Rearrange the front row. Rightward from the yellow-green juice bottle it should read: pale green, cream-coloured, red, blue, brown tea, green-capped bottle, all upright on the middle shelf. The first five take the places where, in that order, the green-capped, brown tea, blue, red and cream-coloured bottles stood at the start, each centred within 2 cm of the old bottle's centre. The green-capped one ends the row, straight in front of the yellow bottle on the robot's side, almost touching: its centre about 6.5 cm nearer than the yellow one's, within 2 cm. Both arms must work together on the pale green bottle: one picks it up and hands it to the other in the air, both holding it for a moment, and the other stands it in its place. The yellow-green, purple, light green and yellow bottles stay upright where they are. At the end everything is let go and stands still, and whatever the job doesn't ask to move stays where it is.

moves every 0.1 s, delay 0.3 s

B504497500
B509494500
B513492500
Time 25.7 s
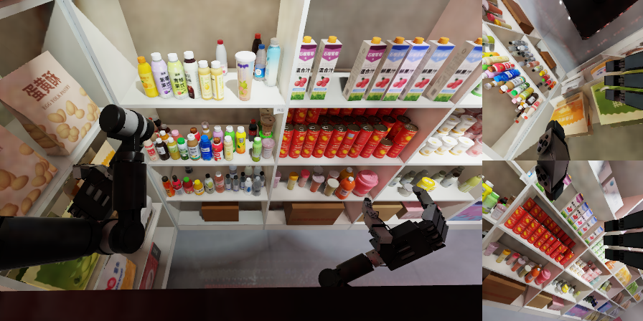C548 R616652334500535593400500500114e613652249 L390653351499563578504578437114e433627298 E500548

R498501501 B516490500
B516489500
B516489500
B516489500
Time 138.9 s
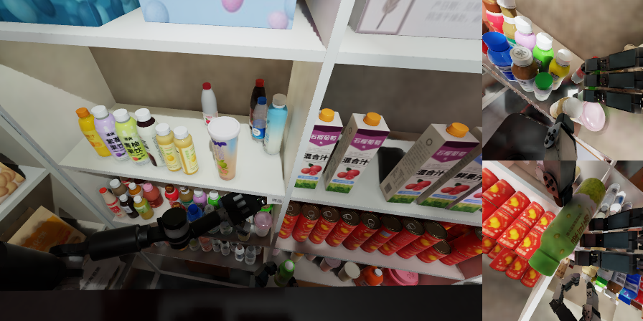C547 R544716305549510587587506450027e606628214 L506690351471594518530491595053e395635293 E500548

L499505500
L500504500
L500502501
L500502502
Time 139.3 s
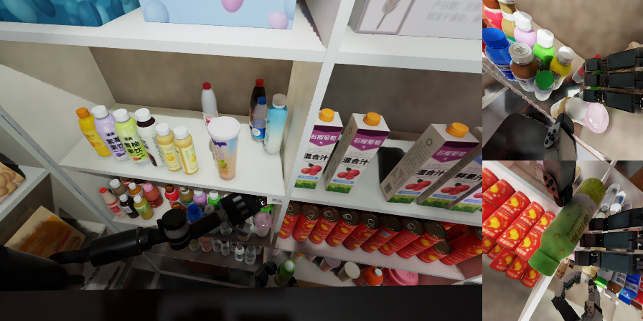C547 R544716305549510587587506450027e606628214 L506693351472594518530491595053e396637289 E500548

L500503502
L501502502
L501501501500501500460
L500500500500501500460
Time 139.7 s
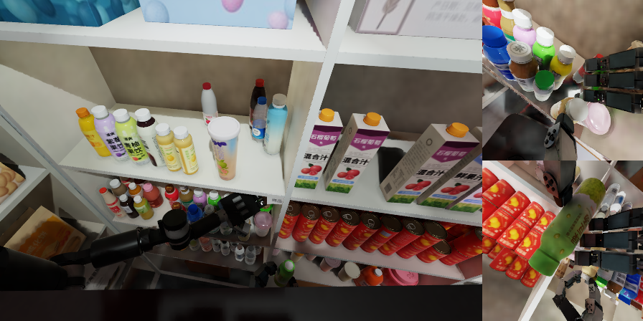C547 R544716305549510587587506450027e606628214 L506694351472594518530491595053e396637289 E500548

L500500500500500500487
L500500500501500500489
hold
hold
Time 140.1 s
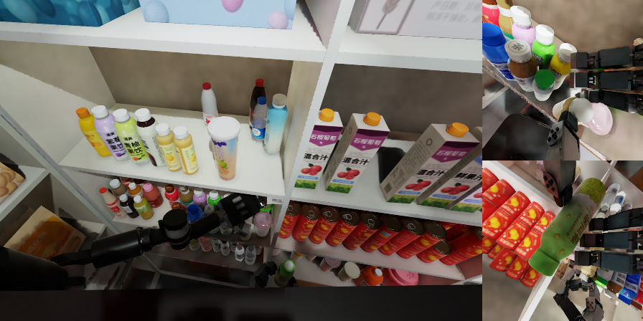C547 R544716305549510587587506450027e606628214 L506695351471594517531492595007e397637288 E500548

hold
L498495500499500500500
L496490500498500501500
L497494501
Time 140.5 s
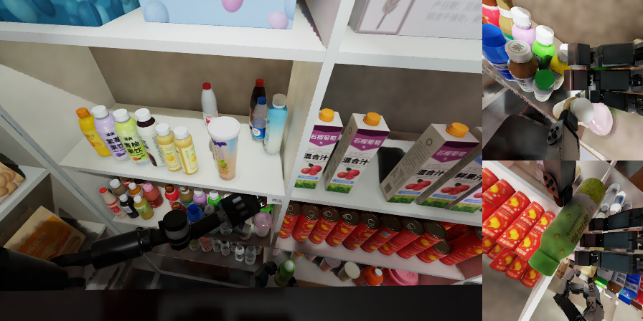C547 R544716305549510587587506450027e606628214 L506695351471594518531491595000e396637288 E500548

hold
hold
hold
hold
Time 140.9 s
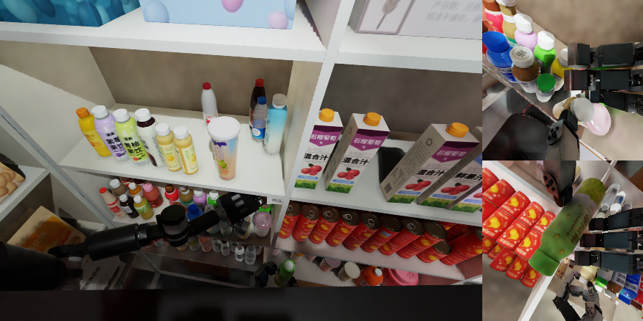C547 R544716305549510587587506450027e606628214 L504692352471594516531493595000e394636292 E500548

L498501493500498499500e498504491
L491500476500495498500e492512472
L479498460500490498500e484518451
L467494452499485497500e479517437
L457492455498483498500e477512433
L455492464497484499500e479505441
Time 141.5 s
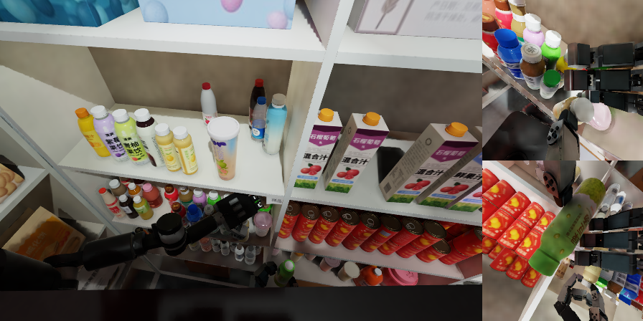C547 R544716305549510587587506450027e606628214 L502691345472595515525492596000e392638285 E500548

L467494478498488499500e486501462
L486499491499495500500e494500485
L497500498
L500500500
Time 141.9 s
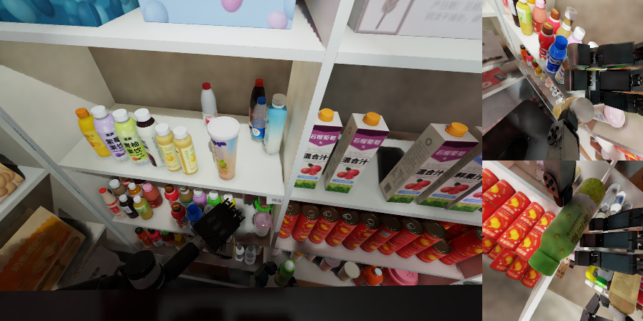C547 R543716305549510587587506451027e607628214 L486687329472596506503494600000e384642261 E500548

hold
hold
L480506508499495501500e492499497
L428516526498482503500e472494491
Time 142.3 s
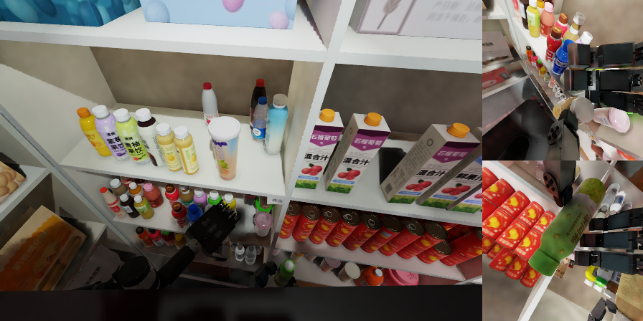C547 R544716305549510587587506450027e606628214 L484687327472596505500494600000e381642258 E500548

L372517542500469506500e451487485
L347503544504465507500e443480484
L362487536507469505500e449478487
L412484521507481503500e467484493
L466492507503493501500e487493498
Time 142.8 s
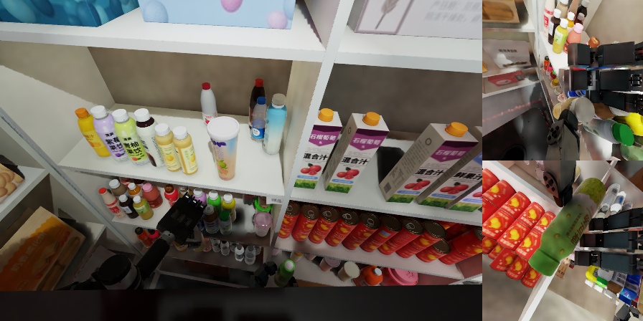C547 R544716305549510587587506450027e607628214 L447691339468595495469495595000e370639254 E500548

L494499501
L500500500
hold
hold
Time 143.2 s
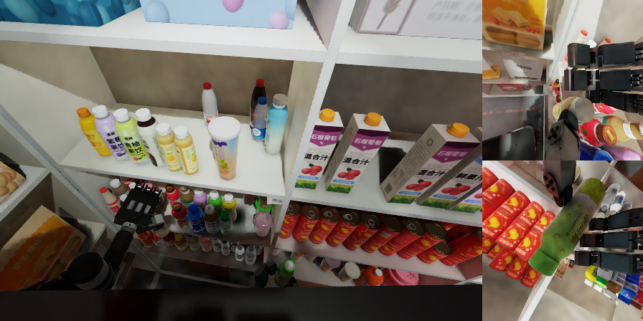C547 R544716305549510587587506450027e606628214 L415687347466594493447487584000e357633251 E500548

hold
L500505512e504503508
L499515539498498499500e513507525
L496519558496495497500e520509539
L496512549497495496500e516505533
L499503523499498498500e507502515
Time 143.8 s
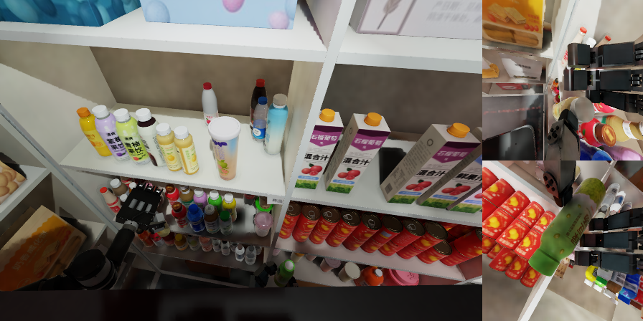C547 R544716305549510587587506451027e606628214 L415689351466594492447488584000e358634254 E500548

L500500505
hold
hold
hold
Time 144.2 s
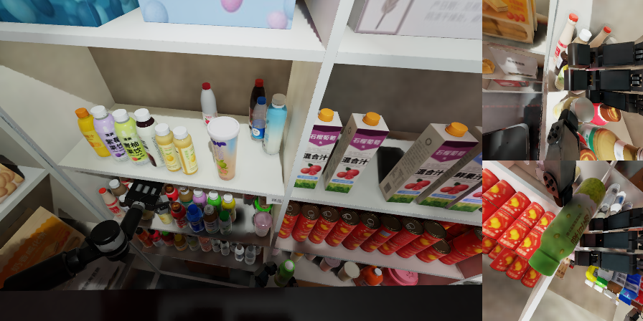C547 R544716305549510587587506450027e606628214 L414693367470594488442492581000e363636264 E500548

L504502502
L508503504
L508503505
L505502503
L501502502
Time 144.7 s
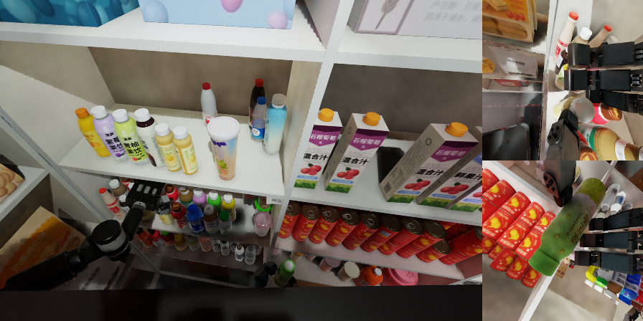C547 R544716305549510587587506450027e606628214 L414694367470594487442492581000e364636264 E500548

L501503501
L501502501500500501540
L500501501500500501540
L500500500500500500524
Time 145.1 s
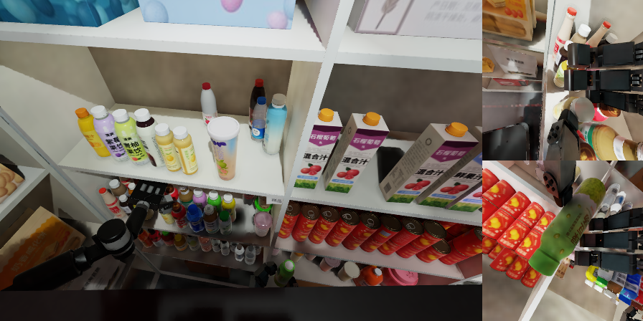C547 R544716305549510587587506450027e606628214 L416695368469594487442492581000e366637266 E500548

L500500499500500500510
hold
hold
hold
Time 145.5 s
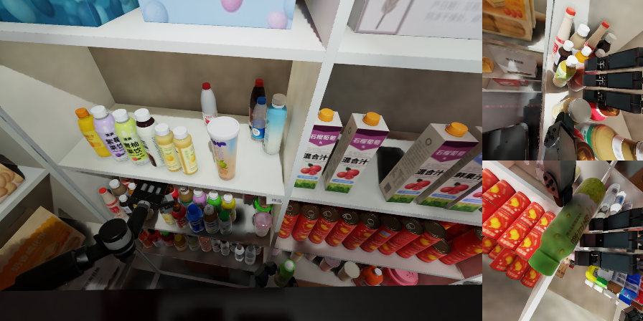C547 R544716305549510587587506450027e606628214 L417695369469594488442492581052e367637266 E500548

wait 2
L502496503
L504492505500500501500
L505489504
L506488502
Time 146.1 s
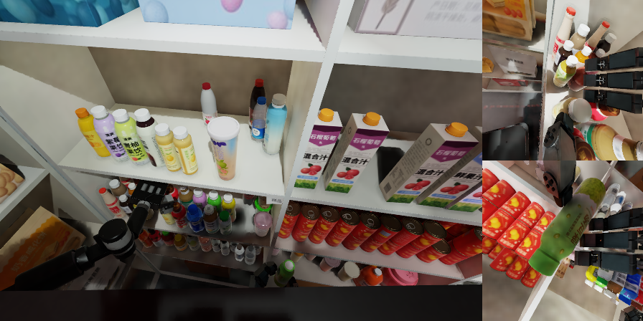C547 R544716305549510587587506450027e606628214 L417695369469594488443492581052e367637266 E500548

L506488502
L505491502
L502496501
hold
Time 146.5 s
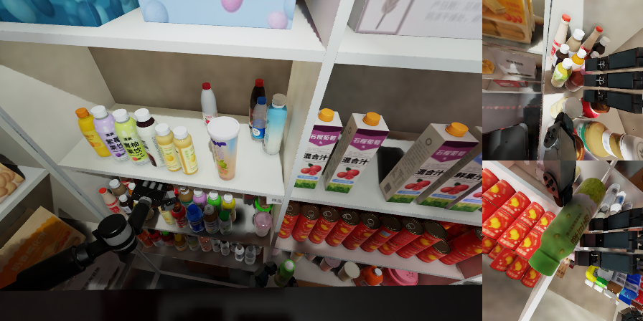C547 R544716305549510587587506450027e606628214 L419690370468594488443491582052e368637268 E500548

hold
hold
L510500491500503501500e502502496
L535497470499508502500e506504489
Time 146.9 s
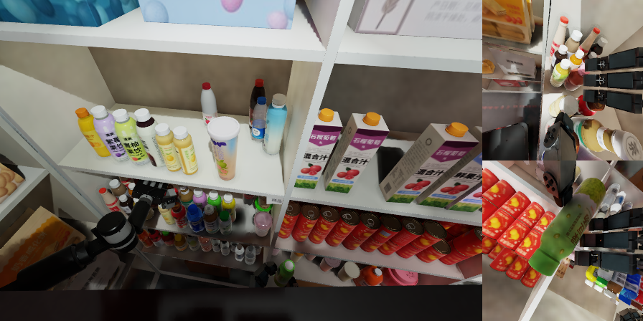C547 R544716305549510587587506450027e606628214 L420688371468594488443491581052e369637268 E500548

L558492447498513503500e512507482
L565487436498516502500e514508477
L555484441499514501500e512506478
L534487460499508500500e509504485
L512495485e504502494
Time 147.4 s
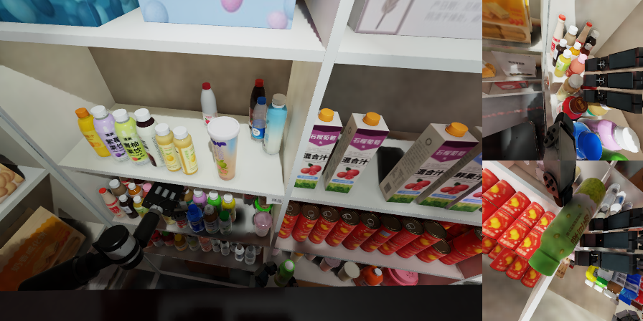C547 R544716305549510587587506450027e606628214 L437685355463592491456491589052e372639264 E500548

L502500497
hold
hold
hold
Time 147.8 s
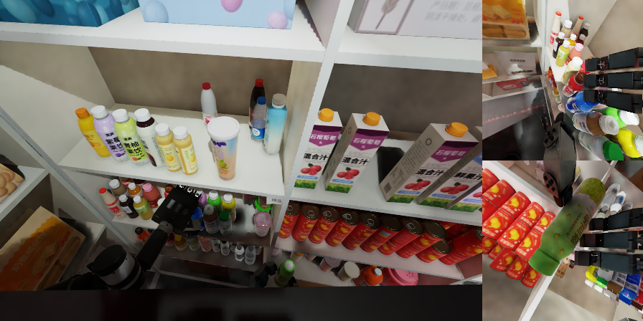C547 R544716305549510587587506450027e606628214 L450681341462592494465492593052e376641258 E500548

L516505493498503500500e508502498
L557516473493512498500e529507492
L606518450489523494500e553508486
L640504434489529490500e570506484
L648482430492530486500e575499486
L627467439496525485500e563494491
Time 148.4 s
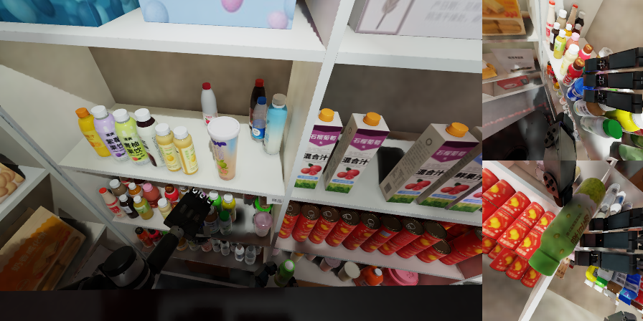C547 R544716305549510587587506450027e606628214 L466686334462592493477498597052e384642256 E500548

L582468461498515488500e542494495
L531484486499506495500e516497498
L505497498
hold
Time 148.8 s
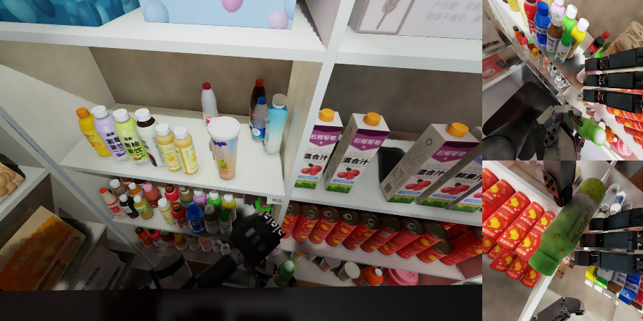C547 R544716305549510587587506450027e606628214 L522678308478597496517508598052e410642251 E500548

hold
hold
L506501499501501500500e503500503
L521505497502506500500e510499516
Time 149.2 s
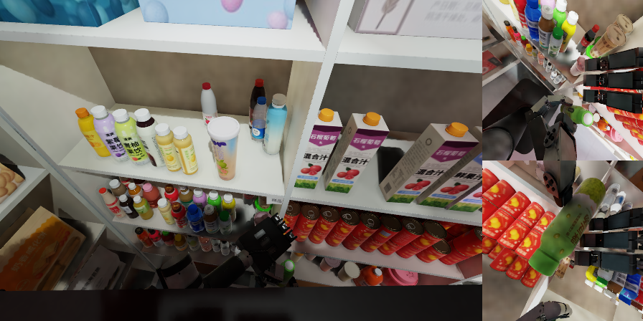C547 R544716305549510587587506450027e606628214 L526676306480598497521508598052e414641252 E500548

L534509497503511501500e517497531
L539513498504513502500e522493539
L536515502505512504500e523490541
L525514506505510504500e520490535
L514509507504506503500e512492523
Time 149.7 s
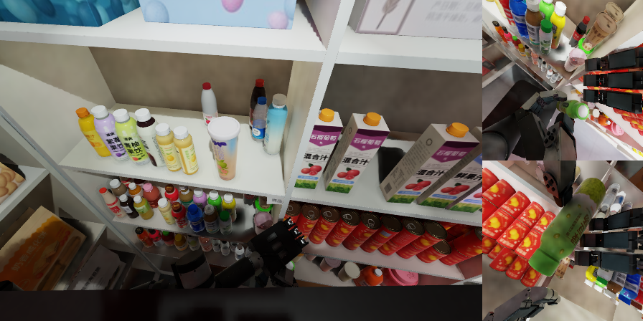C547 R544716305549510587587506450027e606628214 L536680305478598502531505595052e418640259 E500548

L505503503e505497509
hold
hold
hold
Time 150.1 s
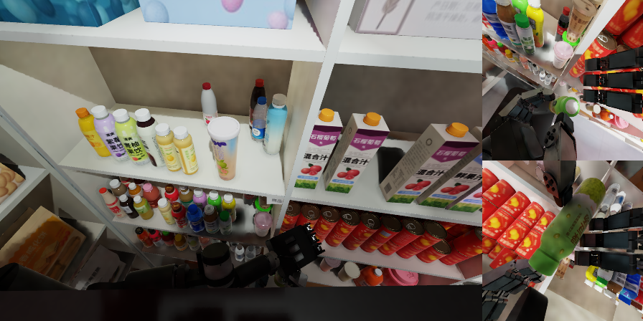C547 R544716305549510587587506450027e606628214 L545685306474596510542502591052e425637272 E500548

hold
L500503500500500500506
L499505501501500500506
L499505500
L499506500
L499503500
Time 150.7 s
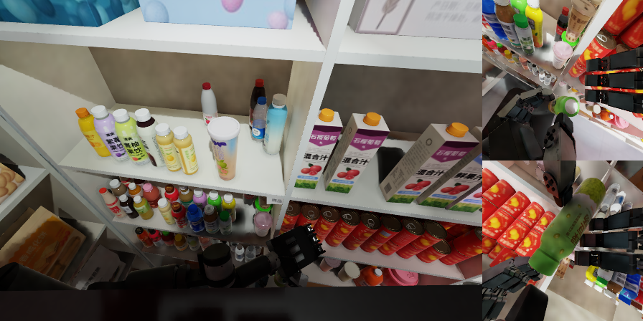C547 R544716305549510587587506450027e606628214 L545685307474596511542501591057e425637272 E500548

L499503500
L500505500
L500504500
L500503499
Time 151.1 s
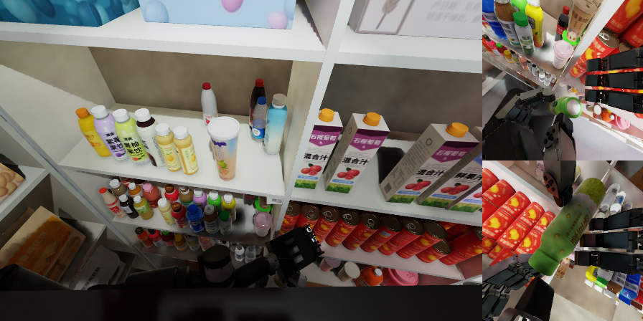C547 R544716305549510587587506450027e606628214 L545687307474596511542501591057e425637270 E500548

L500503499
L500503500
L500503500
L500503500
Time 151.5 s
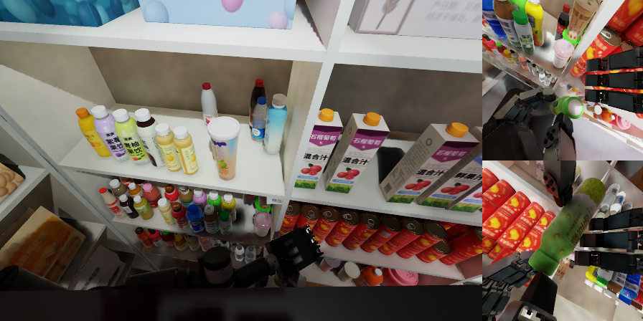C547 R544716305549510587587506450027e606628214 L545688307474596511542501591057e425637269 E500548

L499503500
L499502500
L500503499
L500502500
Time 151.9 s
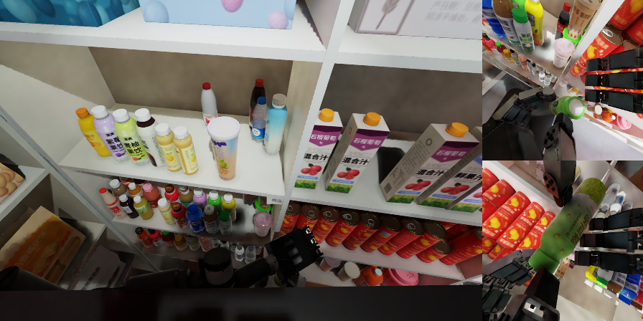C547 R544716305549510587587506450027e606628214 L545690307474596511542501591057e426637269 E500548

L500501501
L501502501
L501502501
L500502501
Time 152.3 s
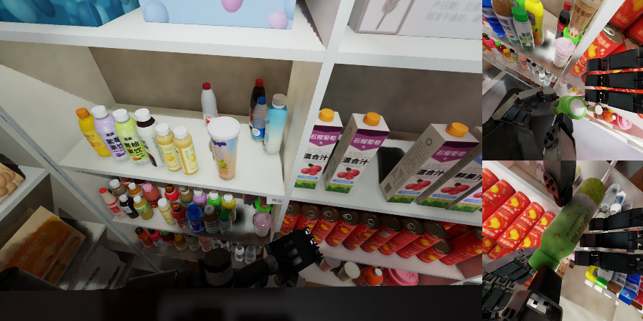C547 R544716305549510587587506450027e606628214 L544690306474596511542501591057e426637268 E500548

L500502501
hold
L501501500500500500460
L501500500500500500460
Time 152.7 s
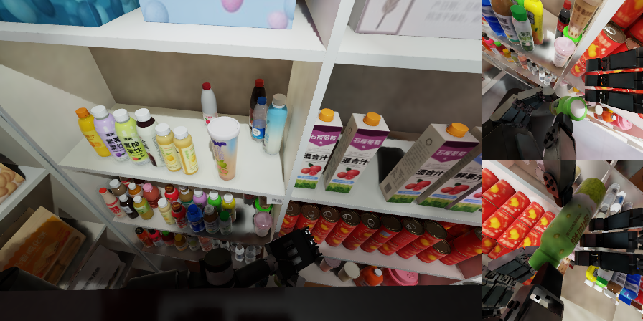C547 R544716305549510587587506450027e606628214 L545691307474596511542501591057e426637268 E500548

L500500500501500500484
L500500500500500500484
hold
hold
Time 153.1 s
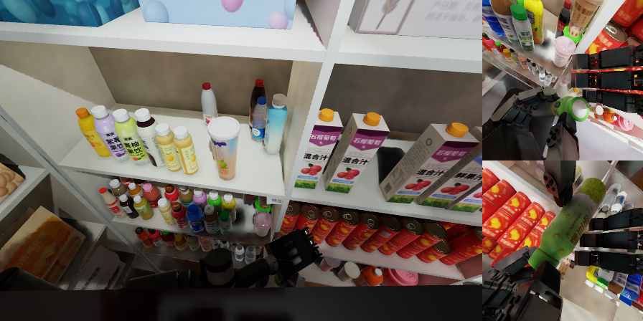C547 R544716305549510587586506450027e607628214 L544692307474596511542501591009e426637268 E500548

hold
hold
hold
hold
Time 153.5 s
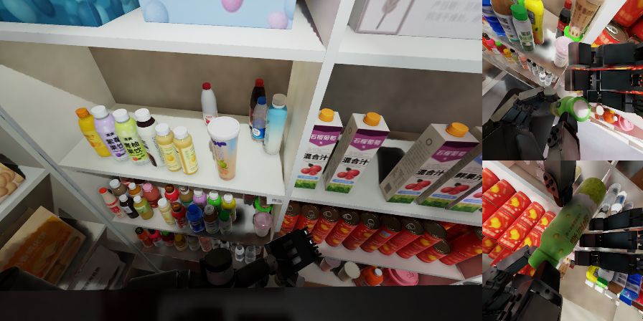C547 R544716305549510587587506450027e607628214 L544692307474596511542501591000e426637268 E500548

hold
R502500499500500500540
R503500498500500500540
R503500496500500500517
R503501494500500500506
R501501492
R498500492
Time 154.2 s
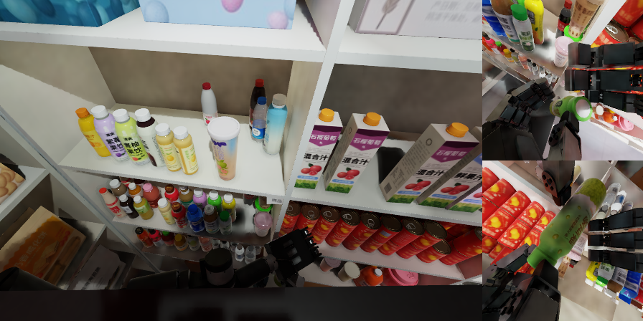C547 R544716305549509587587506451069e607628214 L544692307474596511542501591000e426637268 E500548

R497500493
R497500494
R498500494
R498500495
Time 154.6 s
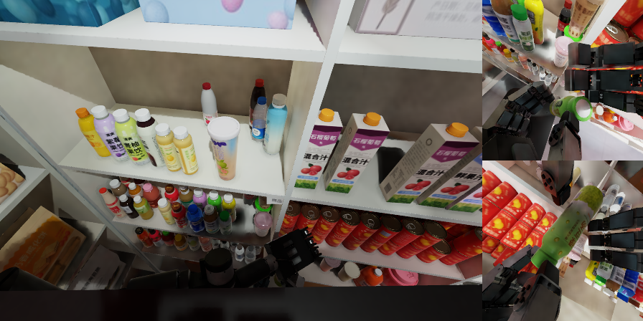C547 R544716302549509587587506451072e608627213 L544692307474596511542501591000e426637268 E500548

R498500496
R498500496
R498500496
R499500497
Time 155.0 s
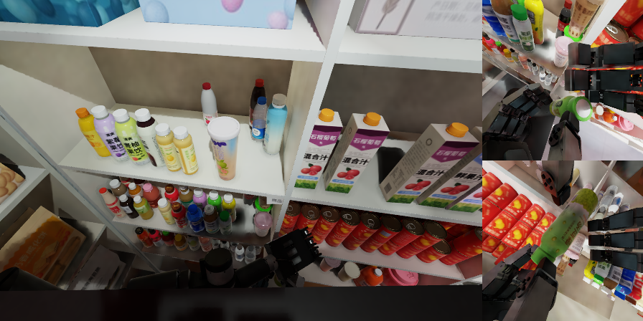C547 R543715300549509587587507451072e608626212 L544692307474596511542501591000e426637268 E500548

R499500497
R499500497
R499500497
R499500498
